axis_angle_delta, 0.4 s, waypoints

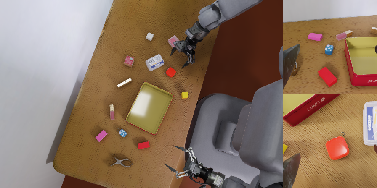R 392 -246 131, 24 51 -83, 81 -57 -12, 88. L 301 209 224, 95 -16 -26, -17 -99 -2, 88. Camera 445 180 1448, 5 -16 -99, -95 -31 0

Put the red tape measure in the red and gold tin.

right position: 0.4 3.6 -3.7; rotation: -0.79 0.14 0.60 29.6
